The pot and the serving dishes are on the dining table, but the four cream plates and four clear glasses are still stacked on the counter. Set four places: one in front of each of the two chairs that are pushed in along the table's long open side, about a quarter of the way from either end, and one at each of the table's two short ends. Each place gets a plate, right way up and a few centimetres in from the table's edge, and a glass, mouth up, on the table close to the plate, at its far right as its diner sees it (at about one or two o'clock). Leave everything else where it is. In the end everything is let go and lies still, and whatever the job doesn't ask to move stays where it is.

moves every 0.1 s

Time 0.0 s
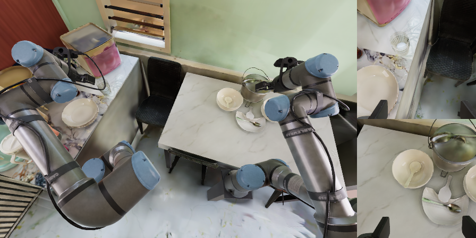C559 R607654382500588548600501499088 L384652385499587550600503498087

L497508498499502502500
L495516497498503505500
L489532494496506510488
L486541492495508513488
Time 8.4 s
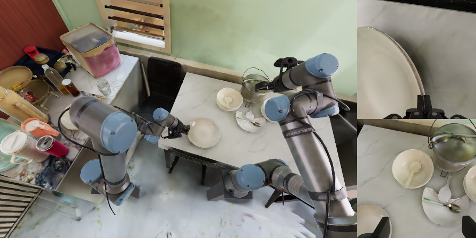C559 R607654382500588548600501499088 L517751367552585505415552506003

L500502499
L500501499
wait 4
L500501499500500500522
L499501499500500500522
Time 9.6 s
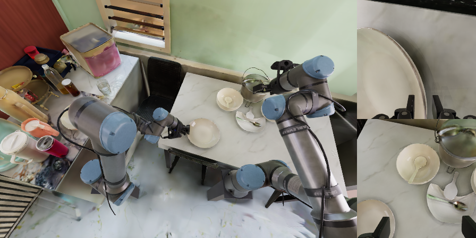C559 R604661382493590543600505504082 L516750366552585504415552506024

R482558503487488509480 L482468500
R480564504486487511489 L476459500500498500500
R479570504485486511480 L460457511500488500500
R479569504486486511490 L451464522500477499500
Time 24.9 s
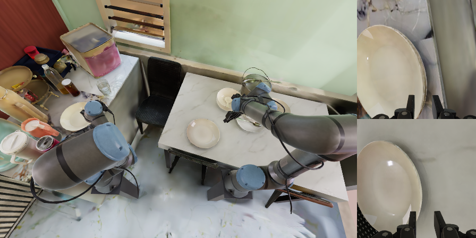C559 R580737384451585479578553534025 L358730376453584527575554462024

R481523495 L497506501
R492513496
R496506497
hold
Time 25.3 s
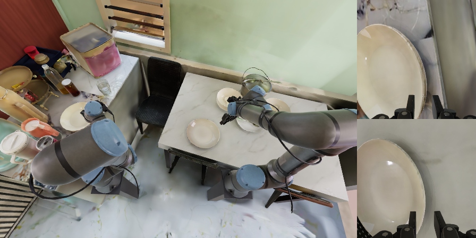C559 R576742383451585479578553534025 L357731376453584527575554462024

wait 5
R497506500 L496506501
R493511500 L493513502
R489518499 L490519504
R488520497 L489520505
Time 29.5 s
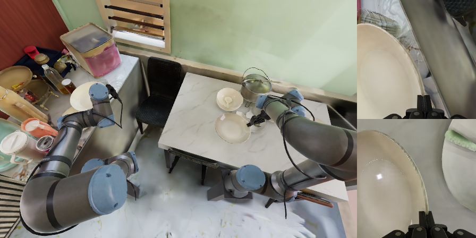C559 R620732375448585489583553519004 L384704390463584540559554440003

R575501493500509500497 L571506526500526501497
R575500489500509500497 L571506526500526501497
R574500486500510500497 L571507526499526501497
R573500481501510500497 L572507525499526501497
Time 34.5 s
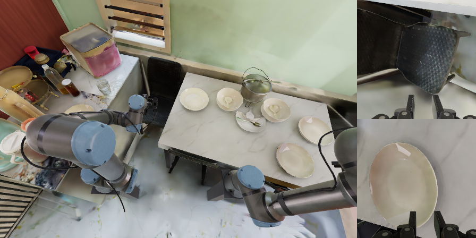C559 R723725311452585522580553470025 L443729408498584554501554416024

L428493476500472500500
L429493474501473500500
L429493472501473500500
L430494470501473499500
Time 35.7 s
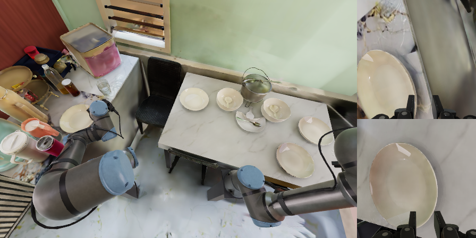C559 R723725311452585522580553470025 L368724374455584530572554456024

L452522489500487499500
L470526500500495500500
L481523503
L494513504
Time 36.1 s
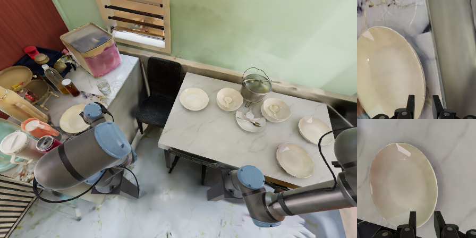C559 R723725311452585522580553470025 L357732373453584527575554462024

L497506502
hold
hold
L497505499
L494510499
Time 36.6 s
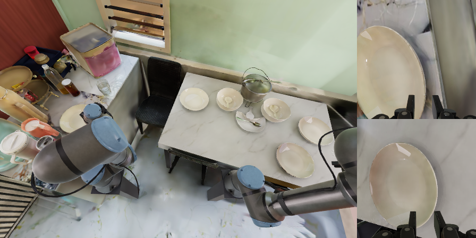C559 R723725311452585522580553470025 L356733373453584527575554462024

L491517500
L490519501
L491518502
L493515503
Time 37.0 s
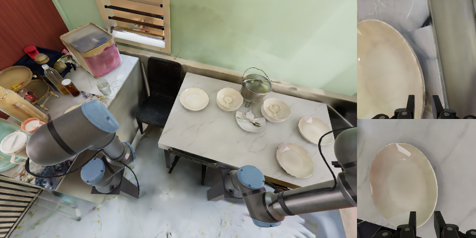C559 R723725311452585522580553470025 L352739374453584527575554462024

L494512504
L494512503
L496508502500500499495
L498504501500500499495
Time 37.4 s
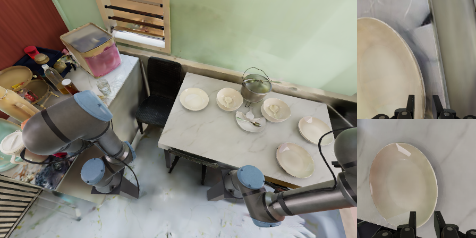C559 R723725311452585522580553470025 L351743375453584527575554462022

L500501500500500500475
L499499500500500500480
L499499500500500500480
hold
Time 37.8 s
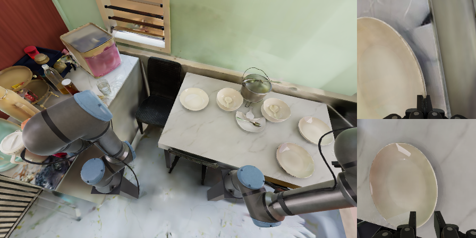C559 R723725311452585522580553470025 L350743375454584527575554462003

hold
hold
L500494500
L500487500
L500476501
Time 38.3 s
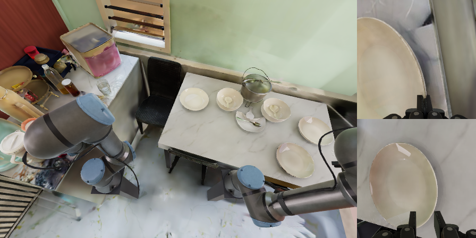C559 R723725311452585522580553470025 L351741375454585527575553461003

L499470501
L499471501
L499476500
L500487500
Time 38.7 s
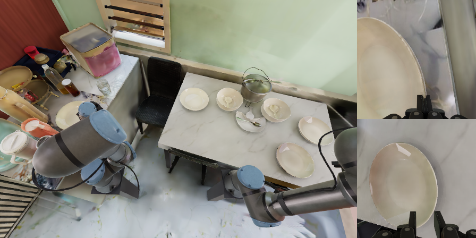C559 R723725311452585522580553470025 L350731375454585527575553461003

L500494501
hold
hold
hold
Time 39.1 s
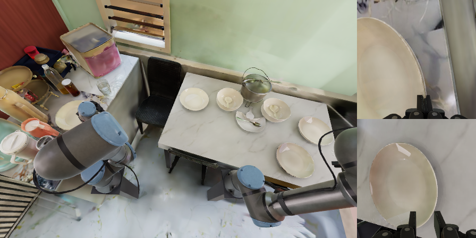C559 R723725311452585522580553470025 L351731375454585527575553462003

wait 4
L503492500
L507484499
L517469500
L524460501500502501496
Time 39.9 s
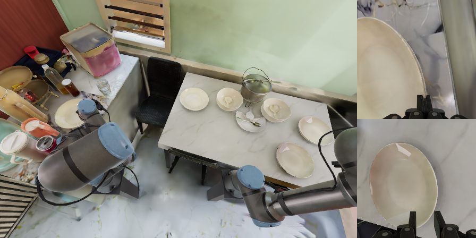C559 R723725311452585522580553470025 L354724375454585527575553461003

L543463508500510501496
L557474513500519501496
L570491518500526500496
L572498520500528500496
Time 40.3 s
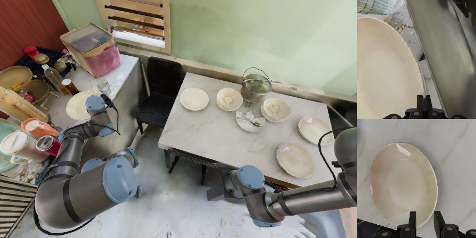C559 R723725311452585522580553470025 L375715380460584537563554445003

L573505521500529500496
L573505521500529500496
L573506520500530500496
L573506520500530500496
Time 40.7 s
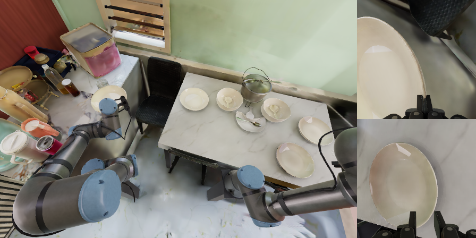C559 R723725311452585522580553470025 L401717388477584549539554426003

L573505519500530500496
L574504518500530500496
L575504514500531501496
L575505511500533501496
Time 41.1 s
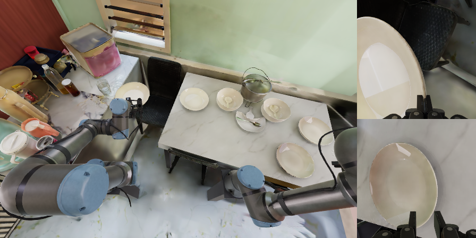C559 R723725311452585522580553470025 L428718395497584555507555417003

L574506506500534501496
L574505503500534500496
L572505497500534500496
L570505494500534500496
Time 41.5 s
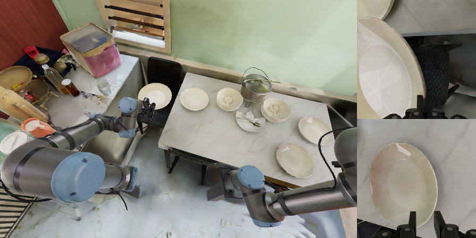C559 R723725311452585522580553470025 L455720396519584551471555421003

L567505488500534500496
L566505485500534500496
L563505479500534501496
L561505477500534501496
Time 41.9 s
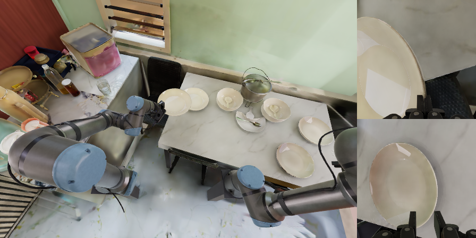C559 R723725311452585522580553470025 L479722390539584538440554441003

L559505473500534501496
L558505471500534500496
L557506469500534500496
L557507469500534500496
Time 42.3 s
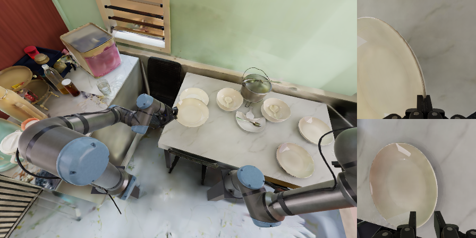C559 R723725311452585522580553470025 L500724380551584519421554472003

L556517469500534501496
L554527470500533501496
L537546479499522500496
L521558488499512500496
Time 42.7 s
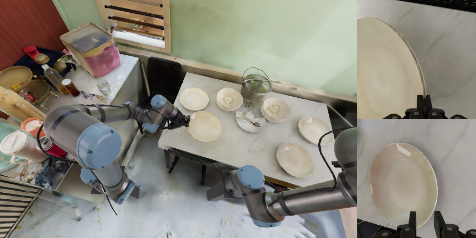C559 R723725311452585522580553470025 L517735371554584500416554501003

L505557496499503500496
L502547497
L499531498
L499523498
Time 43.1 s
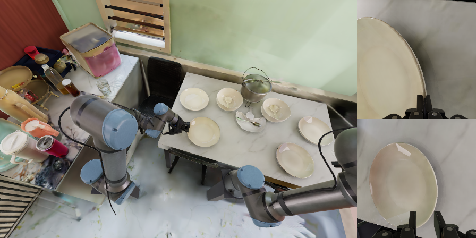C559 R723725311452585522580553470025 L518751371553584499416553502003

L499511498
L500505499
hold
hold
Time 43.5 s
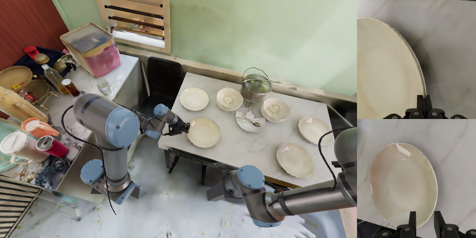C559 R723725311452585522580553470025 L518753370553585499416553502003

L500501499500500500522
L500500499500500500522
L499500499500500500522
L499500499500500500510
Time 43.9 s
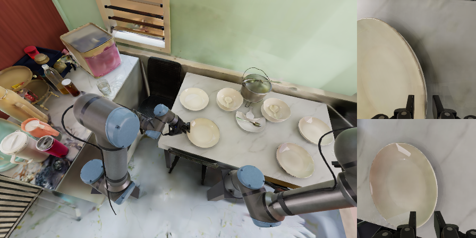C559 R723725311452585522580553470025 L518753370554584499416554502025

L495492499
L491485500
L481470501
L476461501
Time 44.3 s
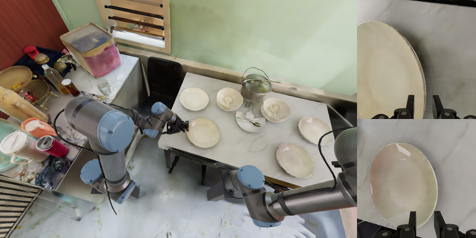C559 R723725311452585522580553470025 L514746371553584499416553502025

L461455510499495501500
L451459517498490502500
L440468528497483503500
L438476531496481503500
